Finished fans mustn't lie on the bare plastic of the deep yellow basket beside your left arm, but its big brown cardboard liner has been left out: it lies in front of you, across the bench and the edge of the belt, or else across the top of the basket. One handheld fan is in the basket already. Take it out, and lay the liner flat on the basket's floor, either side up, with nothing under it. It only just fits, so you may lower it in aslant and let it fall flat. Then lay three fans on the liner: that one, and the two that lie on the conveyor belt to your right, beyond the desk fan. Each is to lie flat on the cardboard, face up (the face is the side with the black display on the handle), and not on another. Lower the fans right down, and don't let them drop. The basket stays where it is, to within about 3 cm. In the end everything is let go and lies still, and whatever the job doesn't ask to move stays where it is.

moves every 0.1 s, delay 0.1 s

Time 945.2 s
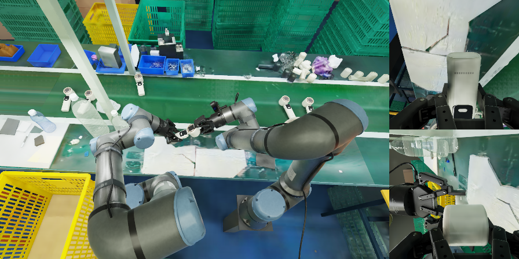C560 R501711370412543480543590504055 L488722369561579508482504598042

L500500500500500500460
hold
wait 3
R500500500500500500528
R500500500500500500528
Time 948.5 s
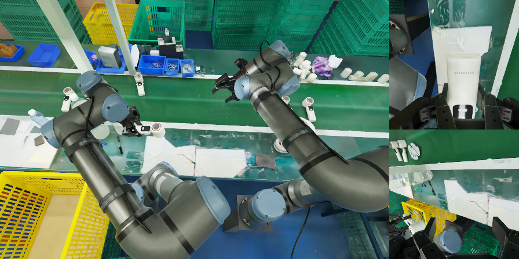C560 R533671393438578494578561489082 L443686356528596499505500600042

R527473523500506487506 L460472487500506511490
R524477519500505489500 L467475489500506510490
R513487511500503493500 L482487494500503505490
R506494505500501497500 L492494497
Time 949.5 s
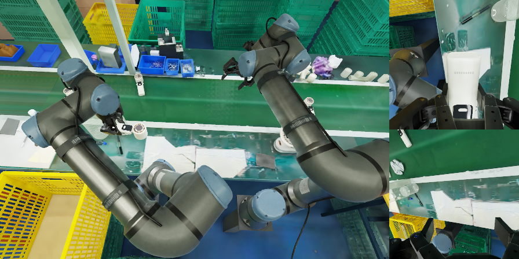C560 R543661402452588497587547483087 L428676352514599498514500599042

R529522544506497495500
R548536566508495491500
R568549581509494488500
R587562588509492486500
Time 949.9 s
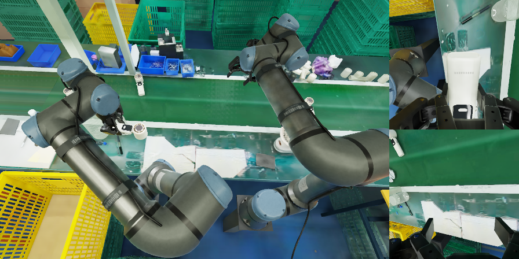C560 R556670418459591501591541490087 L428676352514599498514500599042

R605573588508491485500
R572549556504493490500
R581555550503493489500
R597564548503491487500
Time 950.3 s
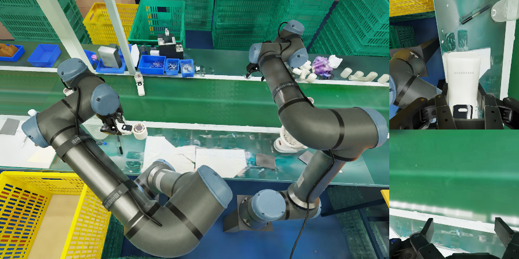C560 R587691443474596505596526502087 L428676352514599498514500599042

R587557542502493489500
R588557531500493490500
R595563525499492490500
R585556521499493491500
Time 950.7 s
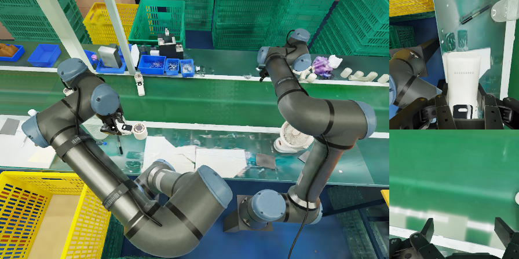C560 R619712455487599505599513511087 L428676352514599498514500599042

R575551512499494492500
R571548506498494493500
R582556505497493492500
R552535500498495495500
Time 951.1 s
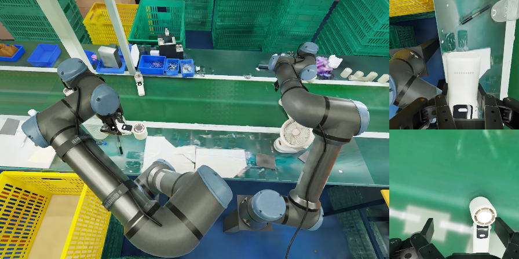C560 R650733459497600501598503520087 L428676352514599498514500599042

R523516500499498498500
R507504500
R501502500
hold
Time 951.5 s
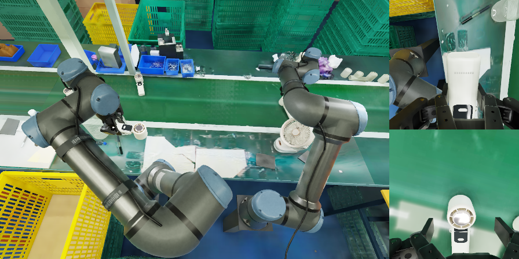C560 R659739459500600500597500523087 L428676352514599498514500599042

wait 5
L494501501
L478503502500499500490
L453508503499498499490
L427513499498498499490
L407520491497498498490
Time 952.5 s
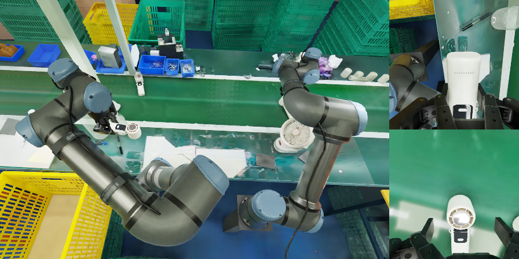C560 R659739459500600500597500523087 L418678353515599497512501599042

L392526477498497497490
L385533459498497496490
L383539439499497495490
L391544422499497494490
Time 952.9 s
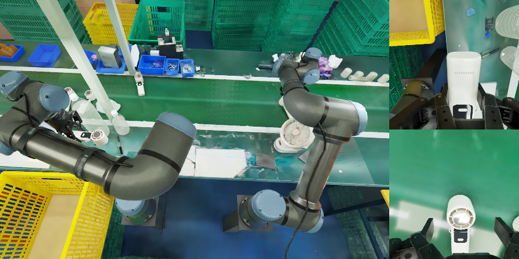C560 R659739459500600500597500523087 L379688345519598495509503600042

L403547409500496494490
L421548402501497494490
L439546402502497494490
L457541412503498495490
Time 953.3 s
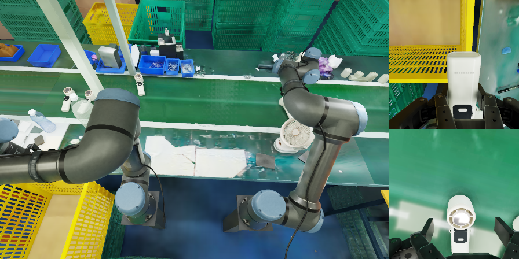C560 R659739459500600500597500523087 L344704314526596496505502600042

L472532430502498496490
L485520455
L494509480
L499502495
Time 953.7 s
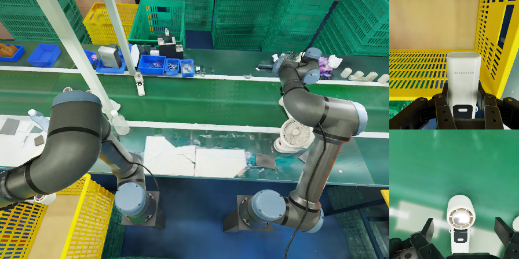C560 R659739459500600500597500523087 L333715292531595499503500600042

hold
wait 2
L497505499
L489519497
L478540495
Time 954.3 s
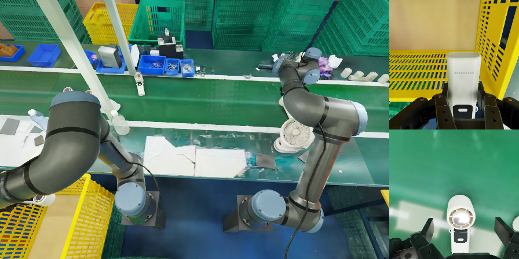C560 R659739459500600500597500523087 L332716291531595499503500600042

L469563493
L465583492
L466600493
L471613494
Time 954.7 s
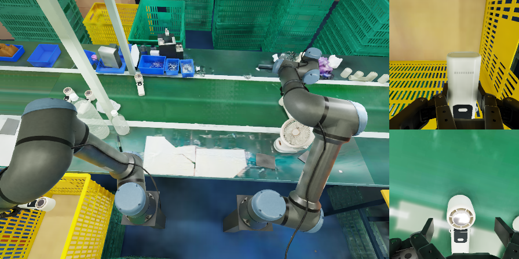C560 R659739459500600500597500523087 L321740288531595499503500600042

L479622497
L489626500
L500626504
L511621507
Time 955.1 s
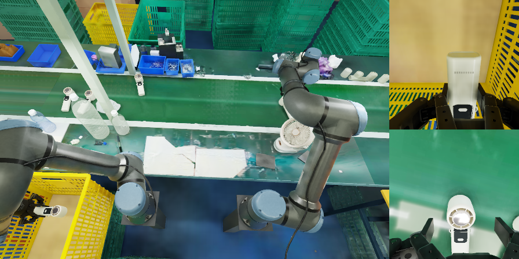C560 R659739459500600500597500523087 L313783287531595499503500600042

L520610509
L526596510
L527578510
L523558509
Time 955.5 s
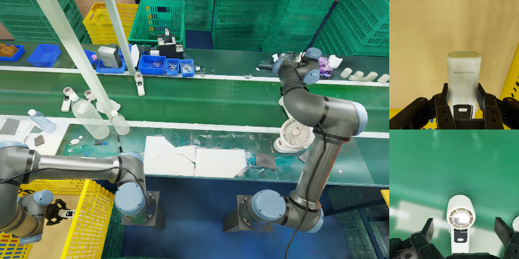C560 R659739459500600500597500523087 L320822289531595499503500600042

L516536506
L507516504
L503504502
hold
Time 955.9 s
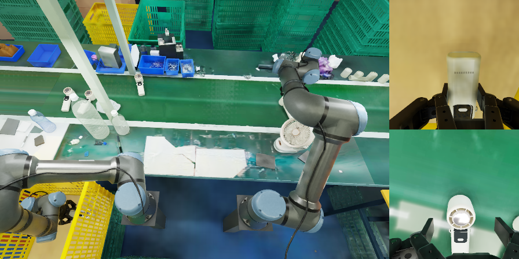C560 R659739459500600500597500523087 L325834291531595499503500600042

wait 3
R500506499 L500503501
R500512499 L500505500
R500517498 L500507500
R500517498 L499507500
R500517498500500500494 L499507500
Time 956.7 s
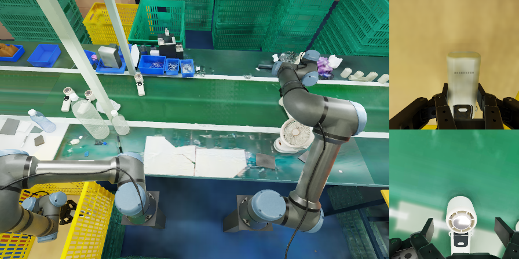C560 R659743458500600500597500523087 L326836291531595499503500600042

R500517498500500500494 L499507500
R500517498500500500493 L499507500
R499517497 L499507500
R499517498 L499507500
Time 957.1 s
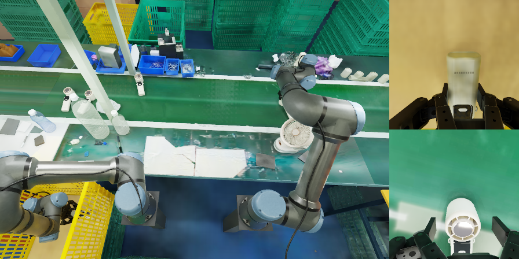C560 R659749458500600500597500523081 L326838291531595499503500600042

R499517498 L499507500
R500511499500500500460 L499505500500500500522
R500506499500500500460 L499502500500500500522
R500501499500500500460 L499500500500500500522
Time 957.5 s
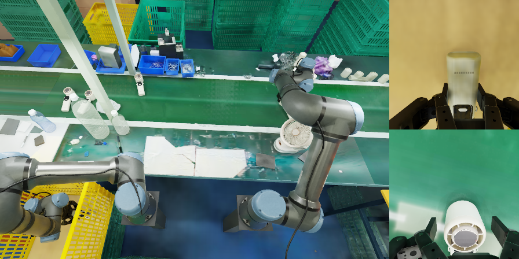C560 R659753457500600500597500523073 L326840291531595499503500600045

R500501499500500500460 L500500500500500500516
R500501499500500500460
R499501499500500500460
R500501499499500500460
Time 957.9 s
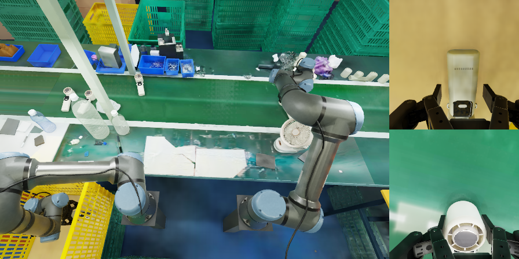C560 R659753458500600500597500523055 L326840291531595499503500600064

hold
hold
hold
hold
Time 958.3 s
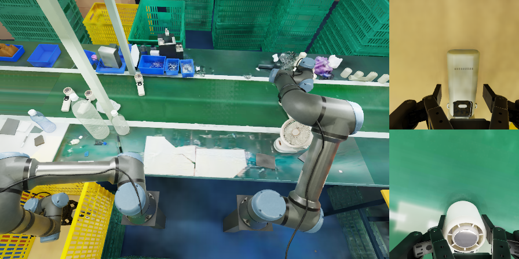C560 R659754458500600500597501523055 L326840291531595499503500600064

hold
R499487499 L500487500
R499474499 L500473500
R489458496500506500490 L500452500
R478452494501511499490 L499443500
R464454489501517499490 L499435500499496500500
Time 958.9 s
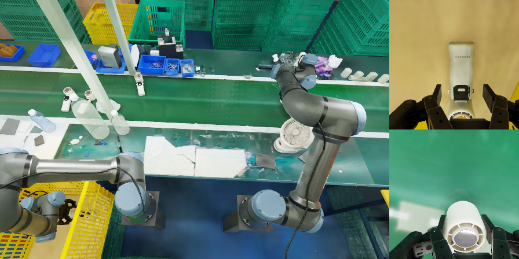C560 R657745456500600499598501519055 L326830291531595499503500600064

R458458486501519500490 L500434500498492500500
R454461485500522500490 L500434500496487500500
R453461485500522500490 L500433499495485500500
R454462485500522500490 L500434499494484500500
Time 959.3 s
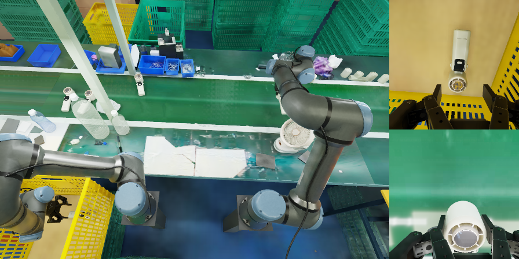C560 R642730452500600500600500494055 L325806292531595499492503600064

R455461484501522500490 L501433499495484500500
R454461484500522500490 L501434499495484500506
R453461484500522500490 L500433500495483500506
R454462484500522500490 L500434499494483500507
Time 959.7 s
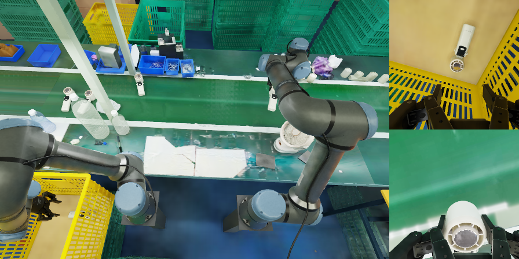C560 R625717447500600500594500467055 L326782291531595499472510596067

R455462484501522500490 L499433499494483501500
R454462484500522500490 L500434499494484500500
R454462484500522500490 L499433499495483500500
R454462484500522500490 L501434501495482501500
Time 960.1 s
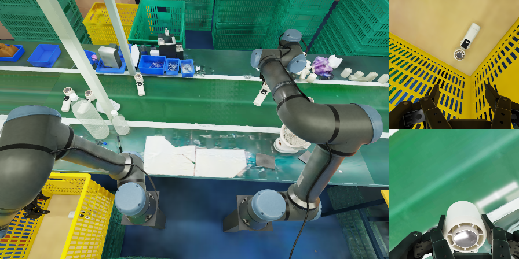C560 R609704442500600500581500442055 L326758291531595499453516587070

R454460485501521500490 L505434504495481502500
R457463486501520500490 L511439508495480503500
R459464487500519500490 L514443511495479504500
R463468488500518500490 L520453516495479506500
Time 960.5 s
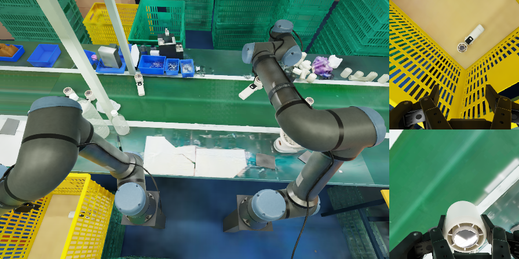C560 R593691437500600500563500422055 L328735293529596501433520572070

R465469488500517500490 L524460519496479506500
R466471488501516500490 L527466521497480507500
R466470488501516500490 L528468521497480507500
R467471489501516500490 L529470522496480507500
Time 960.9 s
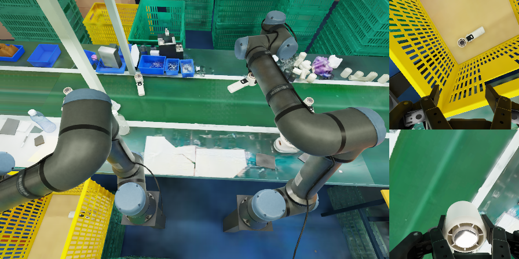C560 R580681433500600499545499411055 L336721299520598503415516551070

R467471489500516500490 L529470522496479507500
R467471489500515500490 L528469522497479508500
R467471488500515500490 L529470522497480508500
R468472488501515500490 L528471521497481507500
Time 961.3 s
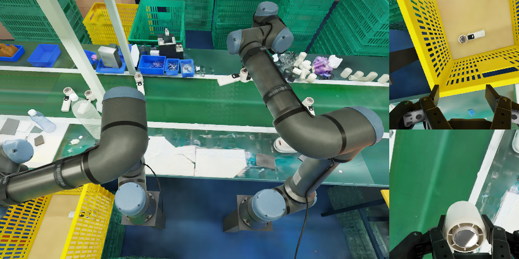C560 R568672430500600499526499403055 L347710307510599502404509526070

R470473489501515500490 L527472520497481507500
R476478491501511500490 L521478515498485505500
R482483493500509500490 L517483512498488504500
R490490496500504500490 L509492506499494502500
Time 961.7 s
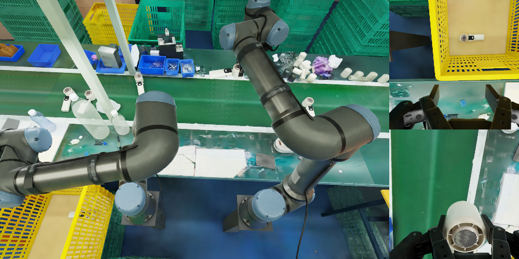C560 R558664427500600500510500400055 L356700313501600501400501505070

R495494499 L504496503
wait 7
R496502498
R486510493
R472521486501500502490
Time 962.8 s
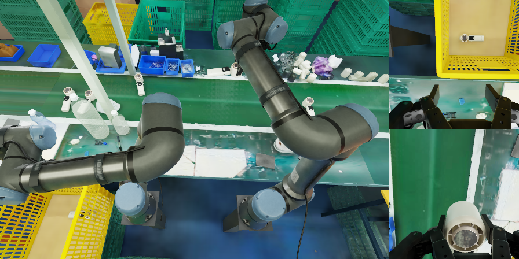C560 R555662426500600500507500400055 L357699314500600500400500501070

R458532476
R448541467501500504490
R443549456500500504490
R443555447500499505490
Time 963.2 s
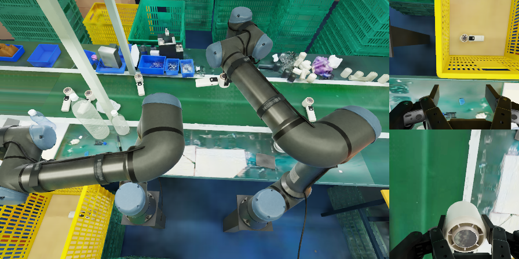C560 R540675418497600501507501400055 L357699314500600500400500501070

R446559439500499504490
R452561434500499504490
R461559431499500504490
R471556432499499504490
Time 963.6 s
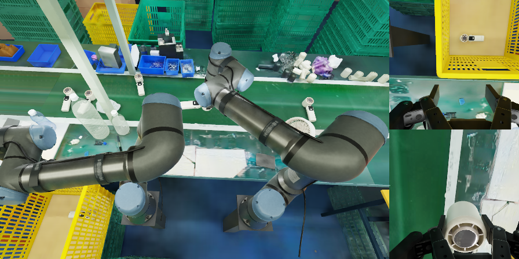C560 R520696397492600501508501400055 L357699314500600500400500501070

R480550437499499504490
R487543446499499503490
R493532458
R497520473
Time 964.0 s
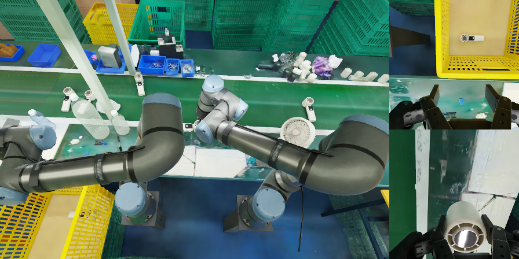C560 R512713376488599499510501400055 L357699314500600500400500501070

R499508488
R500502497
hold
hold
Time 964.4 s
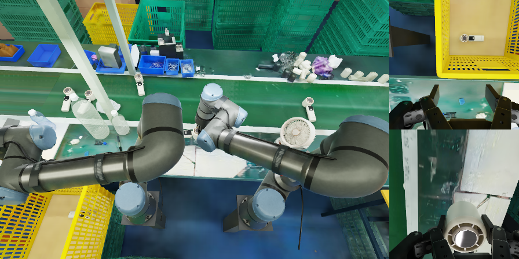C560 R511717371487599499510500400055 L357699314500600500400500501070

hold
L501500502500501500500
L502501510500503500500
L505501521501506500500
L509502533501509500500
L514502543501512500500
L520503552501515500500
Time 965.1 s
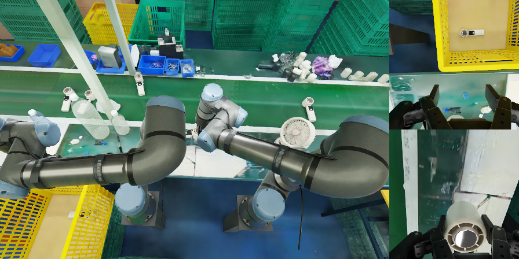C560 R511717371487599499510500400055 L361699324499600501401499511070

L526503559502517500500
L534504564503519499500
L543504567503520499500
L553504568503522499500
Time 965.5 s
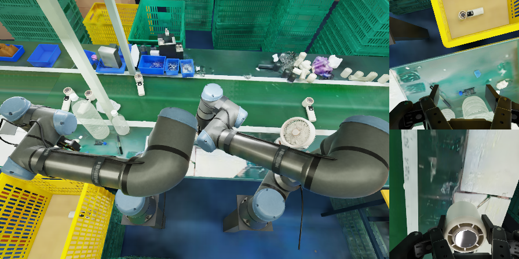C560 R511717371487599499510500400055 L371700343500600504405499530070

L562504567502523499500
L571504563503525499500
L579504558503525499500
L586504550503526498500
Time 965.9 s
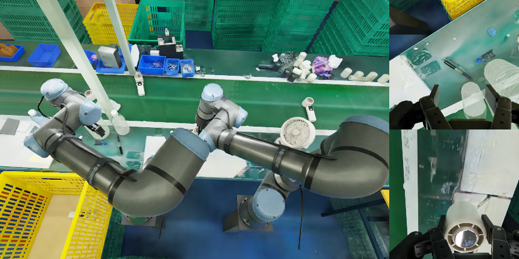C560 R511717371487599499510500400055 L398702368504600507420499560070

L591503542502525498500
L595504533502526498500
L596504523502525498500
L596504513501525497500
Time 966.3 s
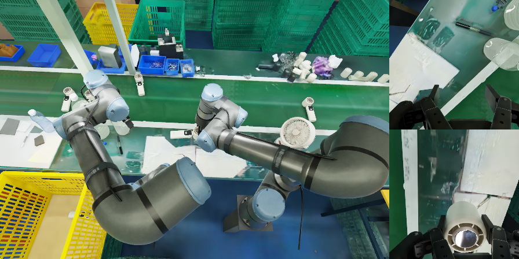C560 R511717371487599499510500400055 L428703379508599508440499580070

L593503504501523497500
L588503496501522497500
L581503490501520498500
L573503485500519498500
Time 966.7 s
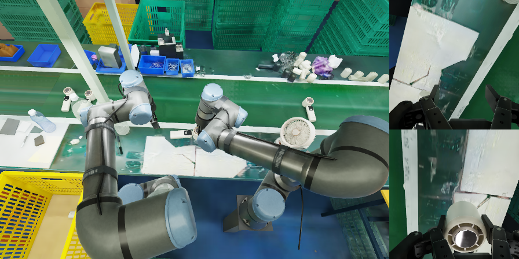C560 R511717371487599499510500400055 L461704379514599506465499594070

L564502482500516498500
L553502481500514498500
L543502483500511499500
L531501487500509499500
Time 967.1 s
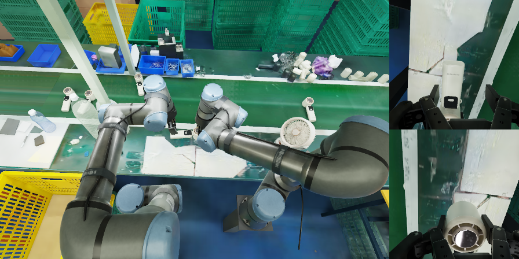C560 R511717371487599499510500400055 L483705372517598503485499599070

L519501491499505499500
L508500496
L502501498
hold
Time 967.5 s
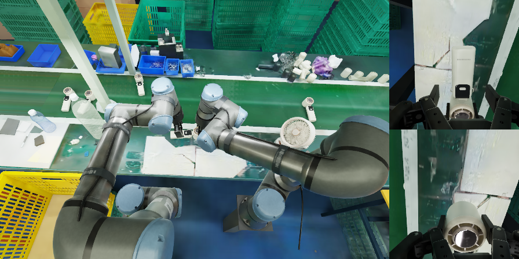C560 R511717371487599499510500400055 L489705369518598501491500600070

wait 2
L501505500
L501510501
L502515501
L502515501500500499500
L502515500
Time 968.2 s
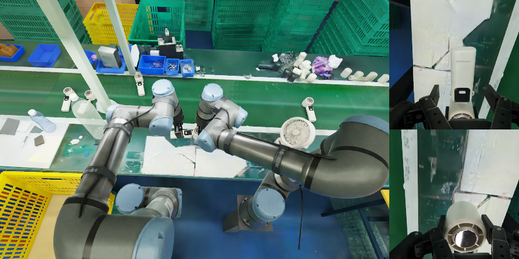C560 R511717371487599499510500400055 L490709369518598501491500600070

L501515501500501498500
L501515501500501499494
L501515501500500498494
L501515501499500499491
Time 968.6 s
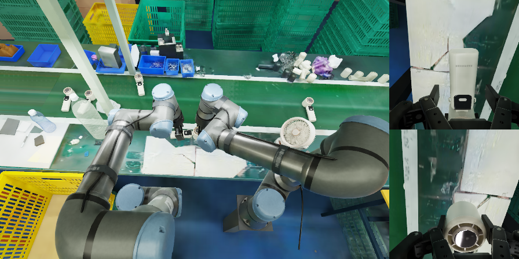C560 R511717371487599499510500400055 L490714369520598501491500600068

L501515501
L501510501499500500460
L501505500500500500460
L501501500500500500460
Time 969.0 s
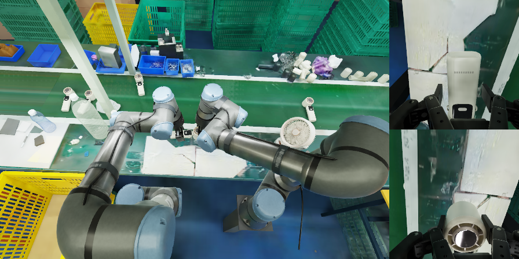C560 R511717371487599499510500400055 L490718370521598500491501600053

L500500500500500500460
L500500499500500500460
L500500499500500500460
L500500499500500500460
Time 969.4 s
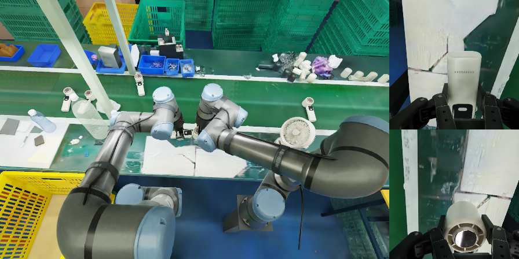C560 R511717371487599499509500400055 L491718370521598501491501600042

hold
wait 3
R500500500499500501528
R500500500499500501528
R500500500499500501528
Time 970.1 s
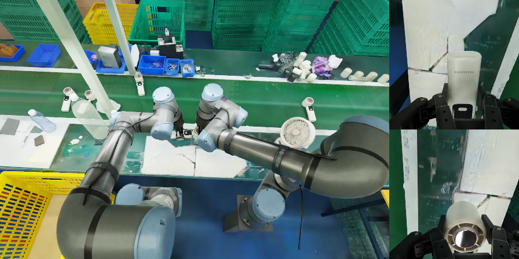C560 R511717371487599499509500400057 L491718370521598501491501600042

R500500500500500500523
R500501500500500499511
hold
hold
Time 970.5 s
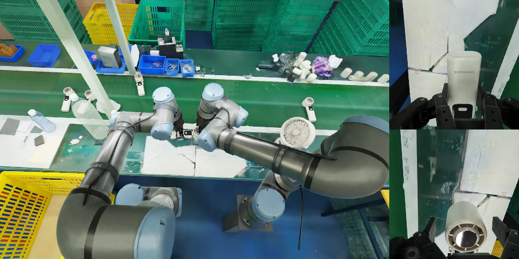C560 R511717371487599498509500400082 L491718370521598501491501600042

hold
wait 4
R504492501 L496493500
R508484501 L492485499
R514473502 L486474500
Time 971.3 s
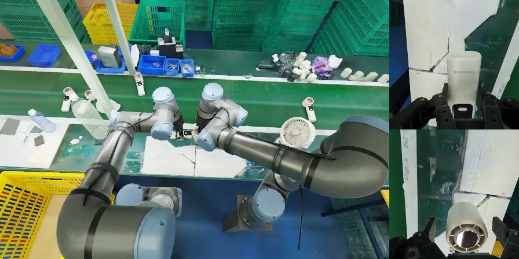C560 R512716371487599498509500400082 L490717369521598500491502600042

R517468502 L483469499
R522466511501495500500 L472466495501502500490
R525467518501489499500 L463466490501504501490
R529467525501484499500 L455465486501505502490
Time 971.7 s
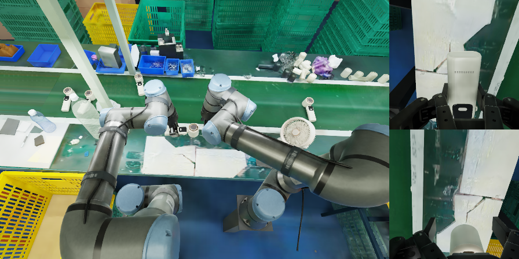C560 R518705373487599498513500401082 L482707368521598500493502600042

R529466526501483498500 L453464485501505502490
R530466527502483498500 L452464485501505502490
R530466527502483498500 L452464485500505502490
R531465527501484498500 L453464485500505502490
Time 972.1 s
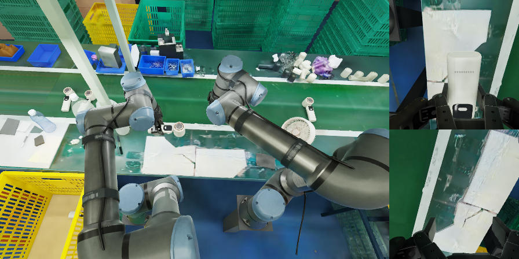C560 R529692382490599498533501406082 L465694363519598500499501600042

R530466527501484498500 L453464485500505502490
R530466527501484498500 L453464485501506501490
R530466527502483498500 L452464484501506502490
R530466527501483498505 L452464484501505502490
